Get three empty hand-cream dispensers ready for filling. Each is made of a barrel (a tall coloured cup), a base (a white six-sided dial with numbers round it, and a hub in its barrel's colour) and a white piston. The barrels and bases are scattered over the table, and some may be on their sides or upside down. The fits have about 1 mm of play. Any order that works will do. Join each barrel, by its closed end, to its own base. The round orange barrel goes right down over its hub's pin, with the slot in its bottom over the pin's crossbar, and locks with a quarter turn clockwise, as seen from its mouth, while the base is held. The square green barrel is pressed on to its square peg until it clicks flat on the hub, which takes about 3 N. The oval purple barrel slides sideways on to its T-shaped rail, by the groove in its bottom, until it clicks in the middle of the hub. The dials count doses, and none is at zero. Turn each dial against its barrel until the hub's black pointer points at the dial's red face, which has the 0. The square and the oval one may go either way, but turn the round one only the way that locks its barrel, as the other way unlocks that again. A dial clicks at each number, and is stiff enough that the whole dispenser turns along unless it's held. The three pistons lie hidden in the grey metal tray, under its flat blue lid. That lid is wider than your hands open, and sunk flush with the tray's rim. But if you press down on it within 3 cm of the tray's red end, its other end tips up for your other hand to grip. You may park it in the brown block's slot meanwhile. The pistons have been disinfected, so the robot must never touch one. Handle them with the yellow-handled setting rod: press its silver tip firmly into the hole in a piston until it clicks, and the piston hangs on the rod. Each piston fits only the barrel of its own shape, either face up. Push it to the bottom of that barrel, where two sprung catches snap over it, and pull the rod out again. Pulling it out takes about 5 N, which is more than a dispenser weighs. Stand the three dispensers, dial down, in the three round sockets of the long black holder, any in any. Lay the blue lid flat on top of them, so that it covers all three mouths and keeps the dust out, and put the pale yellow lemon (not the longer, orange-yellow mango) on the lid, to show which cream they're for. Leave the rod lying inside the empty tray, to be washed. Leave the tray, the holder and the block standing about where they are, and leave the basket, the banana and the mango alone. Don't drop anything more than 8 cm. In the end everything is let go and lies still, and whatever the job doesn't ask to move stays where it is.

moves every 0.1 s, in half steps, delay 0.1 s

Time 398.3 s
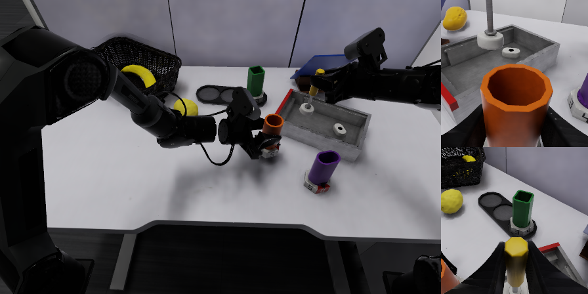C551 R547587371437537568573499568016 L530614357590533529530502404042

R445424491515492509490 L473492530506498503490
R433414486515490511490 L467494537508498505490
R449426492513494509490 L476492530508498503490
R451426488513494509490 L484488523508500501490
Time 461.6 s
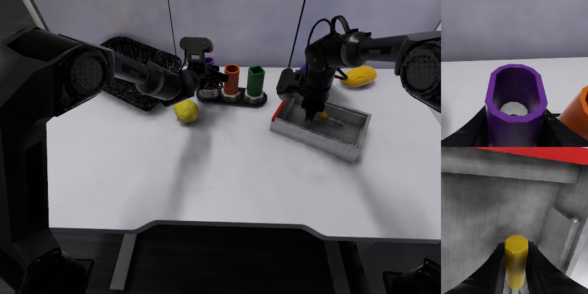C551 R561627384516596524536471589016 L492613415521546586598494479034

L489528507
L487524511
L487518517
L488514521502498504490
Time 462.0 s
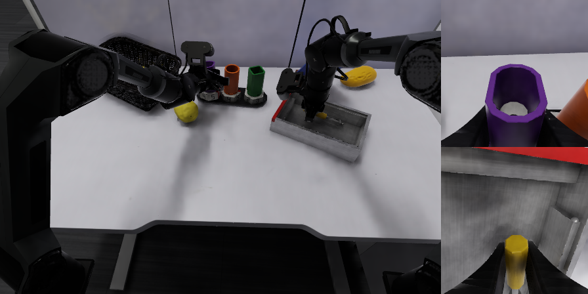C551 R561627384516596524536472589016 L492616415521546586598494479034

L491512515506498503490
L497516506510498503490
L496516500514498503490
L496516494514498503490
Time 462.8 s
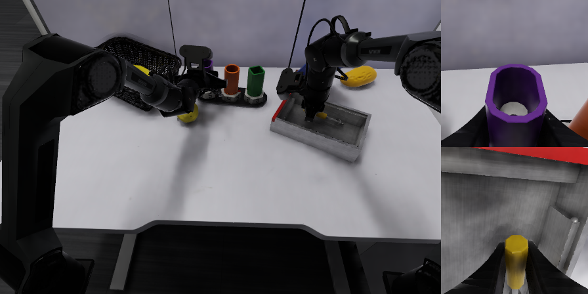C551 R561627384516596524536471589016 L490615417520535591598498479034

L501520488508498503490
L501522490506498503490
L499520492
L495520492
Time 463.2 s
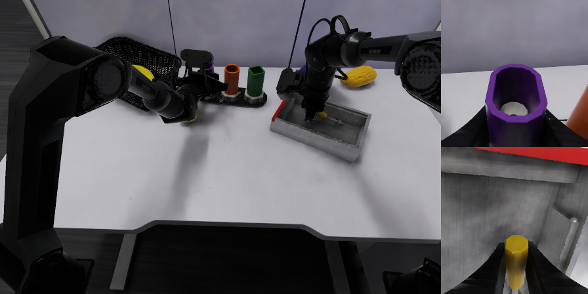C551 R561627384516596524536471589016 L491616416520532593598499479034

L496520494
L496520494
L496520494
L496518494
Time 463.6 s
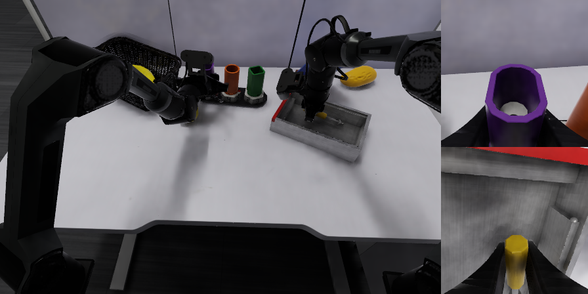C551 R561627384516596524536471589016 L491616416519531593598499480034

L497518494
L499516494
L499516494
L500514496
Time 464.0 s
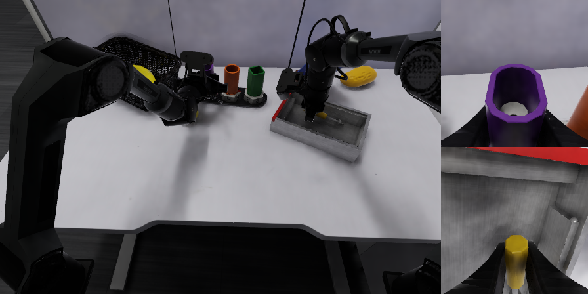C551 R561627384516596524536471589016 L491616416519529594598500480034

L500514496
L500514496
L500512496
L500512496
L500510496
L500510496
L500510496
L500510496
L500508498
L500508498
L500508498
L500508498
L500508498
L500506498
L500506498
R500500500500498500517 L500506498498502500517
R500500500500498500517 L500506498498502500517
R500500500500500500513 L498504498498500500514
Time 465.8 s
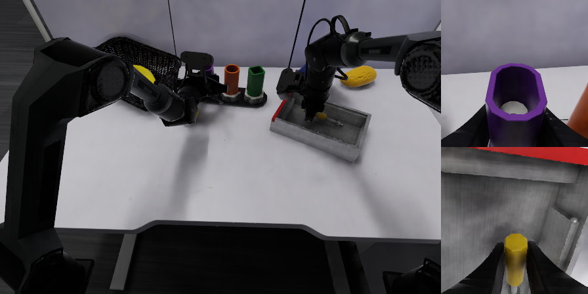C551 R561627384516596524536471589024 L490618415519532593598500480042

L501474510508498497500
L504452518516498495500
L502452518516498495500
L501458516512498495500
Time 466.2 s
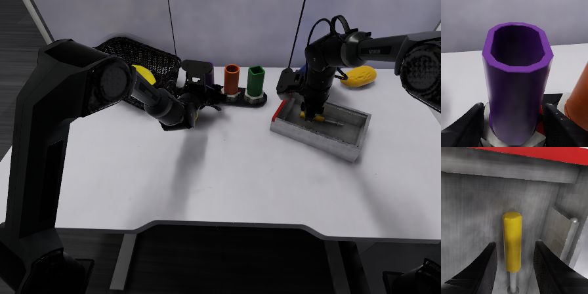C551 R561627384516596524536471589031 L490623413519536591598501479050

L503468512508500497500
L501480506
R500492500 L498488498
R502482500 L497492490
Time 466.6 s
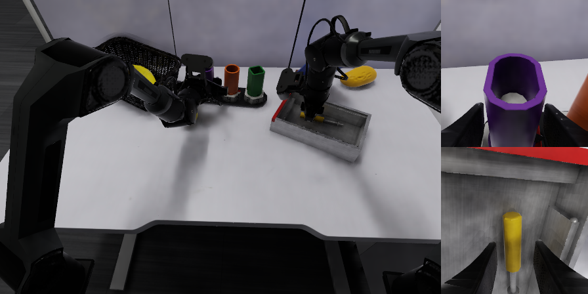C551 R561627384516596524536471589031 L491618415519532593598500479050

R502460500 L492486475
R504438502 L491486461
R504416504506500499500 L490488455
R504406506510500499500 L490488455
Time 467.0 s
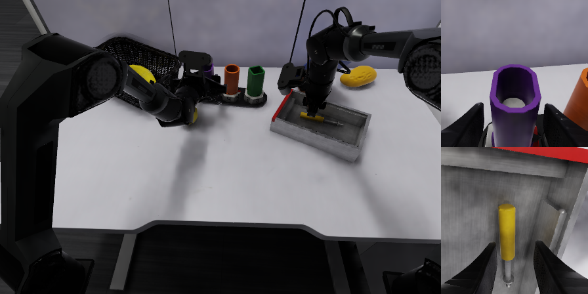C551 R561620384517595525535471589031 L490613411520530593598501479050

R506420503510500499500 L491494463
R510420505514498497500 L492500473
R515416509518496494500 L492504479
R517410511522496494500 L492506481
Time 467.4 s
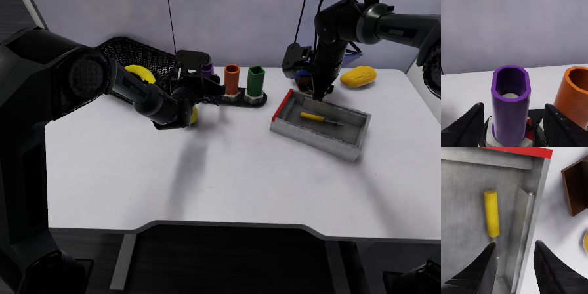C551 R563607385518594531535465587031 L489610407521530593598500478050

R525408516525496488500 L493508485
R534408517527496482500 L495510488
R529430514521496484500 L495512490
R534450519518496478500 L495514492
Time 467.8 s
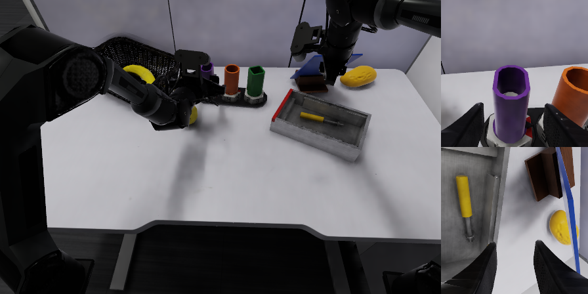C551 R567594388524587542528452583031 L489609406521530593598500479050

R538462525516494473500 L495514492
R530474522512496479500 L495514492
R528482526512494477500 L497512494
R524492528510494475500 L498508496
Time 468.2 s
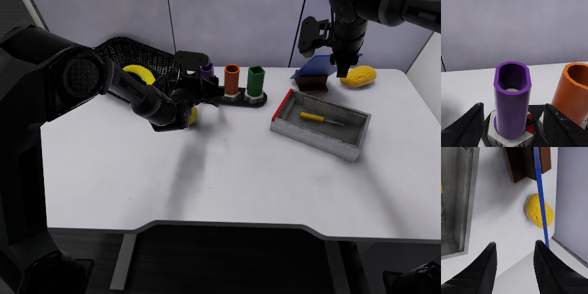C551 R572590390533582547520445581031 L489610405520531593598500479050

R524496528510494475500
R518502523506494481500
R514500521507494483500
R512504517505494486500
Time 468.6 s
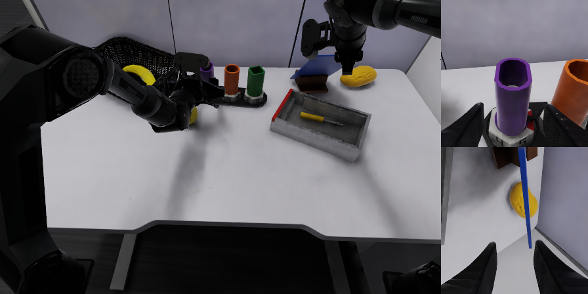C551 R576588394542575552509440579031 L488611405520531593598501479050

R512506517503494486500
R510506517503494486500
R507506511503496490500
R505504512503496490500
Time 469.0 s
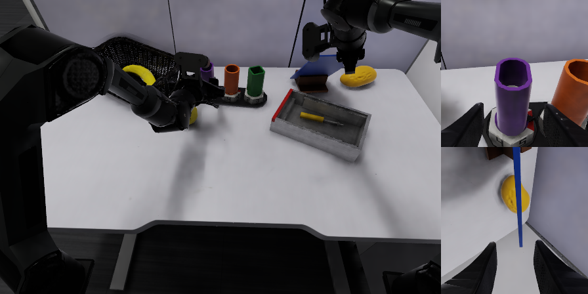C551 R579588396547570553503438579031 L488611405520531593598501479050

R505504512503496490500
R503508510501496492500
R501508506
R498506504
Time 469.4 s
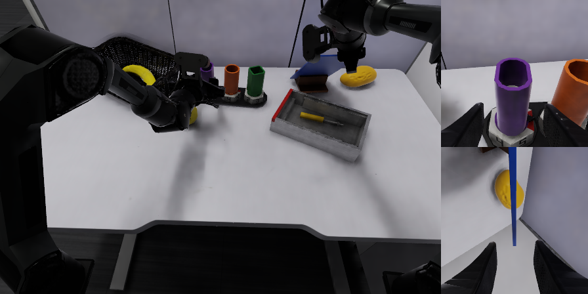C551 R579588397549568555499438578031 L488611405520531593598501479050

R496506502
R496506502
R496506502
R498506502
R498506500
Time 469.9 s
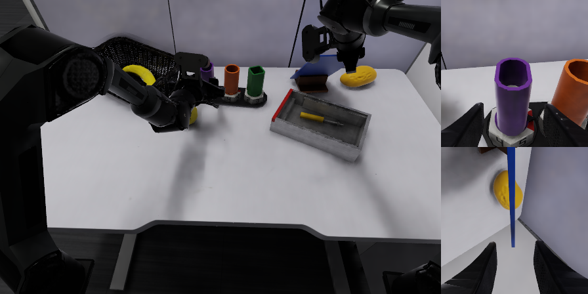C551 R579588398549567555498437578031 L488611405520531593598501479050

hold
hold
hold
hold
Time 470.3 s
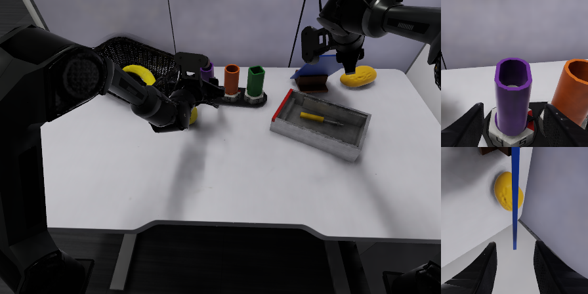C551 R579589398549567555498437578031 L488611405520531593598501479050

R506506503
R511510507
R517520515
R522524518
R525522516
R523516516
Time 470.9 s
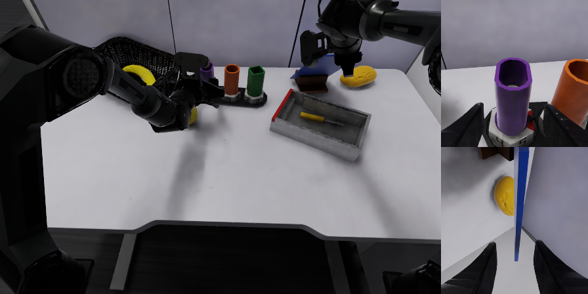C551 R580593400548568556497438578031 L488611405520531593598501479050

R521510514
R519508514
R517504515
R515500513
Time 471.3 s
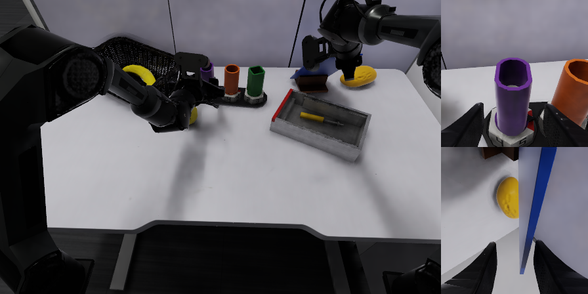C551 R582597401548568555497439579031 L488611405520531593598501479050

R515498515
R515498515
R513494513
R511490509
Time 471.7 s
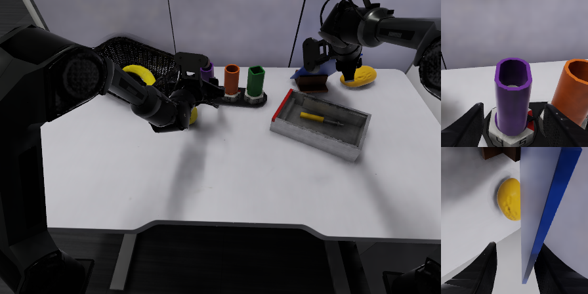C551 R583598402548568555497439579031 L488611405520531593598501479050

R509488507
R509488507
R509488507
R509488507
R508490505
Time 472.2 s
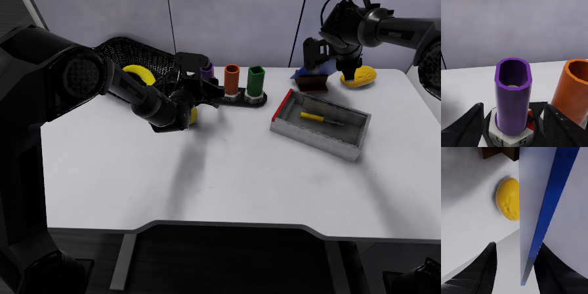C551 R583598403548568555497438579031 L488611405520531593598501479050

R506494501
hold
hold
hold
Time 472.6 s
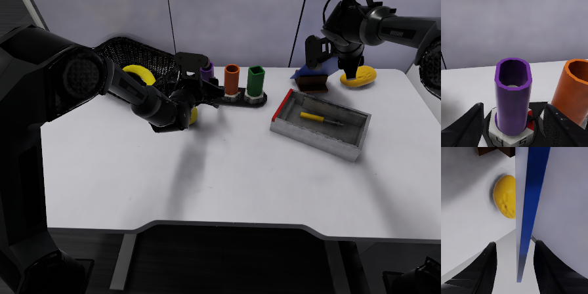C551 R584597403549568555498438578031 L488611405520531593598501479050

hold
R500498500500498500468 L497494486496502496533
R500498500500500500468 L494488472493504493533
R500498500500500500483 L499482446485508487519
L508474429480514482500
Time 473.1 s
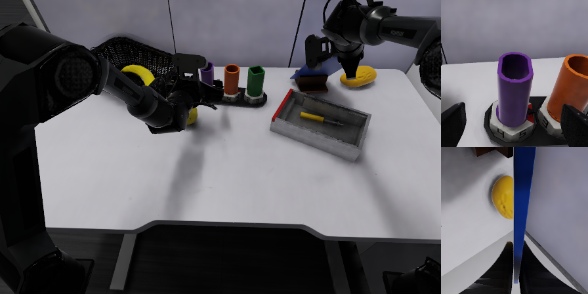C551 R584597404548567556497437578004 L487610400521535591598497478082

L511478439483512485500
R499494492 L535486443481516484500
R497486488 L555492441476520482500
R497486488 L550496454481518486500
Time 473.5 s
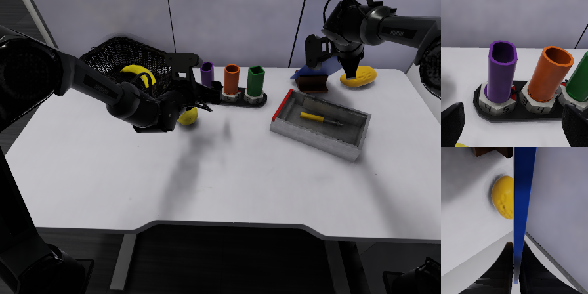C551 R584597404548567556497437578004 L489607392530541586596486474082

R496472478 L556500453477518486500
R497456468 L562502451473520486500
R497458470 L557500457477516488500
R497448468502498502496 L560494453475516488500
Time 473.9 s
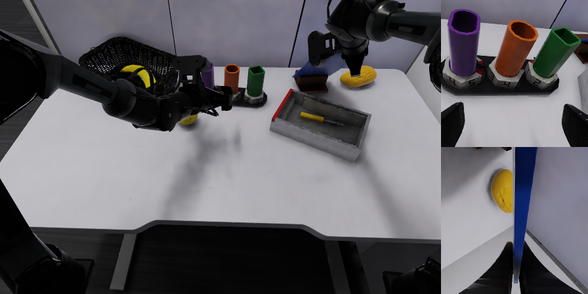C551 R585593401549567556497438578004 L498609384541551576591475468083

R495440464 L564490446471516488500
R493450470 L552488455475514490500
R493442489510496503496 L544496450472510496500
R492436503516492505496 L539502442466508501500
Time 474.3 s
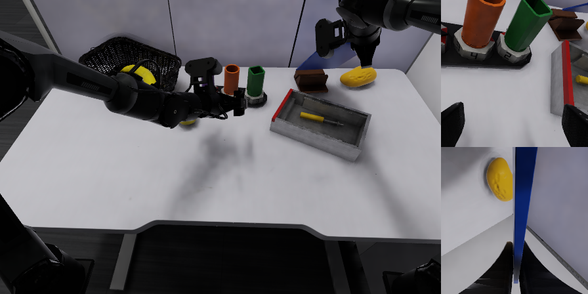C551 R585584397548567557496436577004 L506610375548560564587464467083

R484426527527486506496 L525514446464502507500
R476422548533482507496 L510524457463496509500
R478434548531484507496 L502520474473494508500
R468438553533478507496 L488526483475488514500
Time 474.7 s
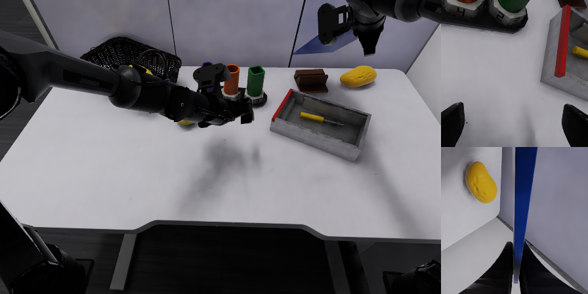C551 R583574402541560568493427568004 L508614367546574549589461476083

R457444556533472505496 L479538488474484520500
R434458554531466507496 L469542493474480524500
R420472549527462508496 L461542495476478528500
R425486537519468506496 L468530499484482521500
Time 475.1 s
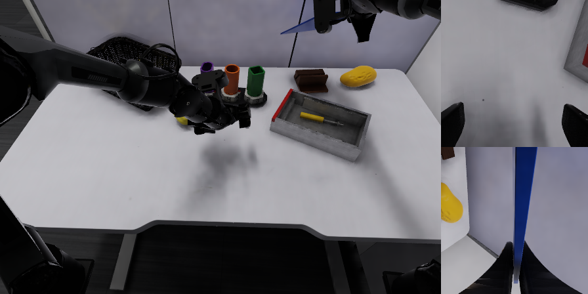C551 R577569409530551580486419557004 L504619365534584542594468489083

R418506527512468505496 L464522505490480521500
R410520522508464505496 L460518507492478523500
R411522518508466505496 L463516509492478521500
R407522512509464507496 L459512512494476523500
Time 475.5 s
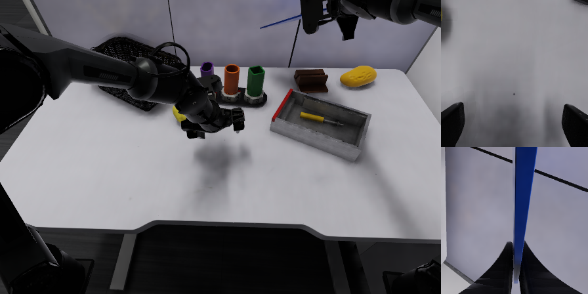C551 R566569414515546588478415548004 L498624365518590539598479502083

R404522506507462509496 L455508514496476522500
R408518504507466509496 L457504514498476522500
R405520498505464510496 L455500516502476522500
R401522492505462510496 L451496518504474522500
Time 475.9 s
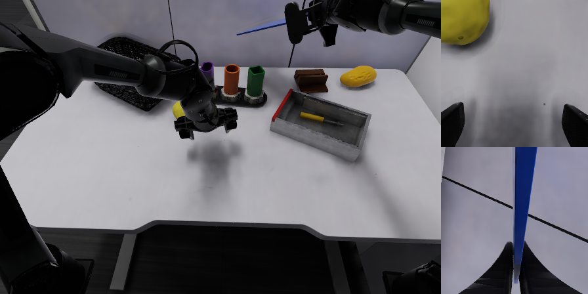C551 R553573415497543590472413541004 L491625366503592538598491516083

R407522490503464510496 L456494520506476522500
R404524486503464512496 L454490522508474521500
R402524482503462514496 L452486522510472521500
R412522481503466512496 L456484522510474519500
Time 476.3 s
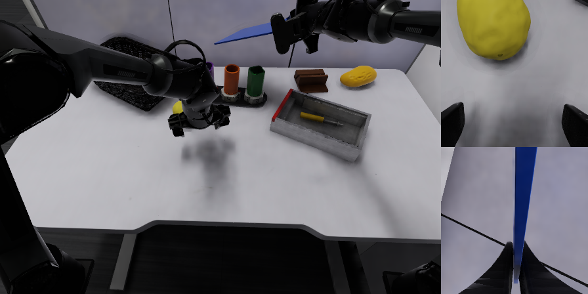C551 R538577414476541588469411533004 L483624369486590540595501531083

R417524491503462516496 L450478524512470521500
R422526501506460520496 L446470527516468525500
R435528518506456526496 L442464529520466524500
R457526534510456527496 L442460529522466524500
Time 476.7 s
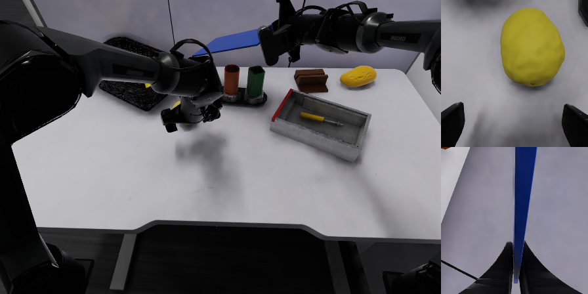C551 R527582413458538582468409525004 L476621372472586542589507545083

R483520540511458531496 L456464524520472520500
R497520538511458531496 L467470517517480515500
R504522524509460529496 L481480512511488509500
R507522511506466526496 L491486507507494507500
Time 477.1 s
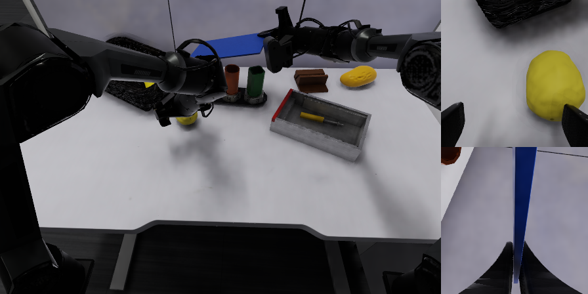C551 R525590420436527572476404514004 L469617375459579545581510557083

R504518502504472522496 L494490504504496506500
R502510498502480520496 L496492504503498506500
R500506496501484516496 L497494506
R498502496501488514496 L497494506
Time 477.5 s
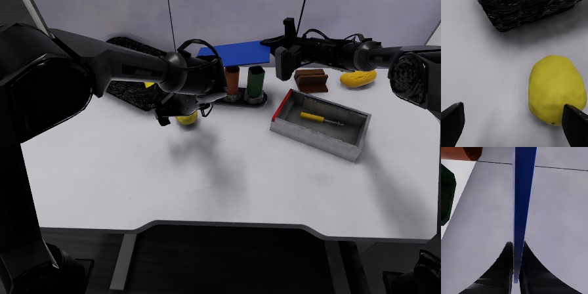C551 R527596421425520563482402510004 L469616375457578545580510559083

R498500496501490512496 L498494504
R500498498501492510496 L498496502
R498498498501494510496
R498500498501496508496
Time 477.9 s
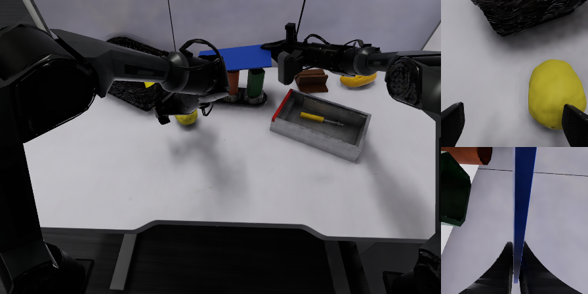C551 R528599420421518559485402509004 L468615376455577546580511559083

R498498498501498508496
R498492500501498508496
R498488500501500508496
R498486500501500508496
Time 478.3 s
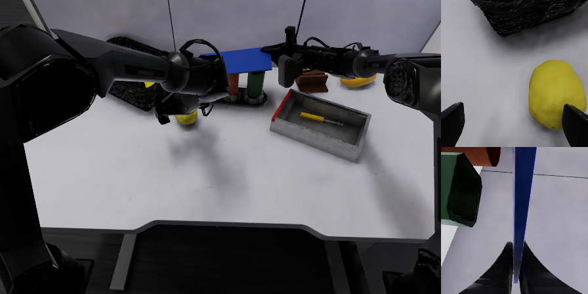C551 R528600420421518558484402509004 L468615376455577546580511559083

R498484500501500508496
R498484500501500508496
R498486500501500508496
R498490500
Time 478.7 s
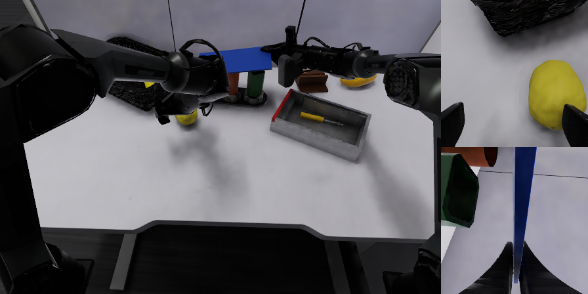C551 R527599420420516558486401508004 L468615376455577546580511559083

R498494500
hold
hold
hold
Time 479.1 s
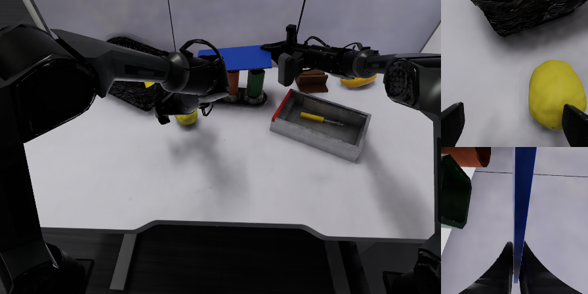C551 R527599420420515558488401508004 L468615376455577546580511559083

R498504498
R496506498
R496514496
R496520496
R496524496
R496528494
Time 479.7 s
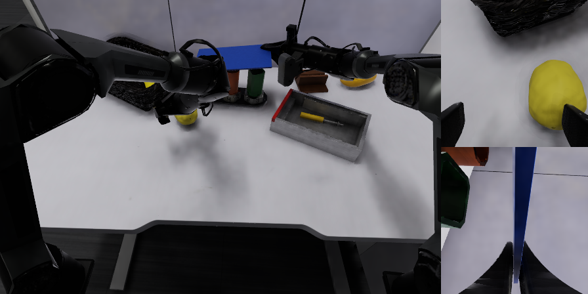C551 R527599420420513559489401507004 L468615376455577546580511559083

R496530494
R496524494
R496522494
R496520494
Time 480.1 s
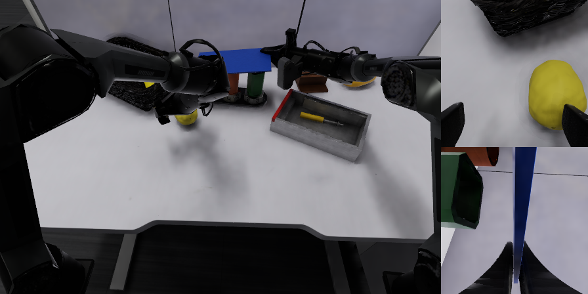C551 R528601420420514559489401508004 L468615376455577546580511559083

R496516494
R496514494
R494514495
R494512497
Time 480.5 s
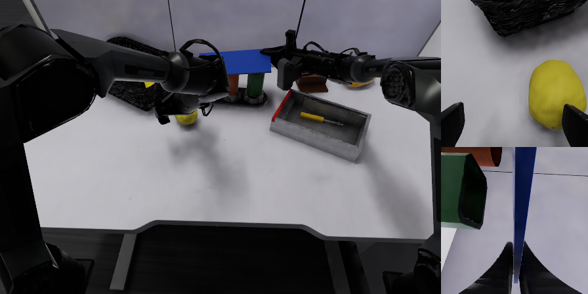C551 R528602420420514559489401508004 L468615376455577546580511559083

R494512495
R496512496
R498508496
R498506498
R498506498
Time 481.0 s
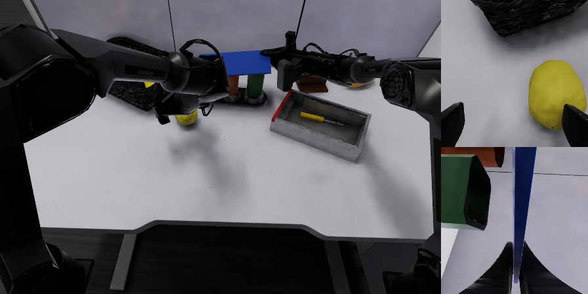C551 R528603420420514559489401508004 L468615376455577546580511559083

R500504500
R500504500
R500504500
R500504500
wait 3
R500504500498500500526 L505498514502498498500
R500504500498500500526 L510498527504496496500
R500502500498500500518 L520498550507494491500
L524498566511492489500
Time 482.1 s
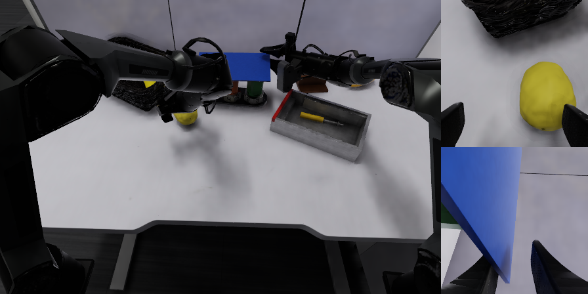C551 R528604420420514559489401509029 L472615380457577547580508560083

L517500553507494491500
R504502500 L512500543507494493500
R508508499500502500500 L509500539505496494500
R519514490 L506500528504496496500
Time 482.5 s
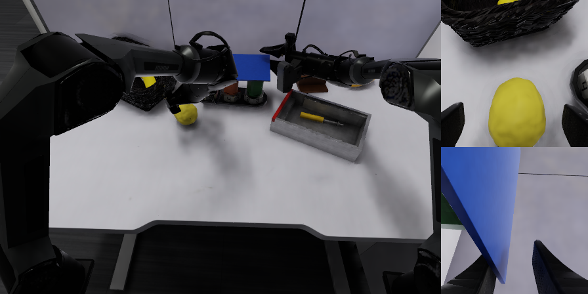C551 R527604420420515558489401509029 L474615388458576549577502563083

R527520484 L501498516
R525510488 L499500506
R531500489 L496500502
R531496489 L496500502
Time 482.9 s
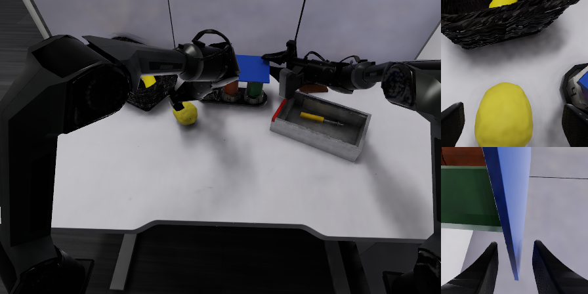C551 R529607417420515557488401510029 L475615390458576549577501564083

R531498489 L494500503
R529500491 L496500500
R527502492
R527502492
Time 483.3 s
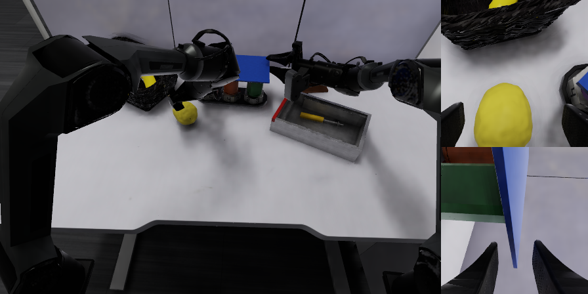C551 R532607415420514558488401509029 L475615390458576549577500564083

R525504492
R525502492
R520502494
R516502499
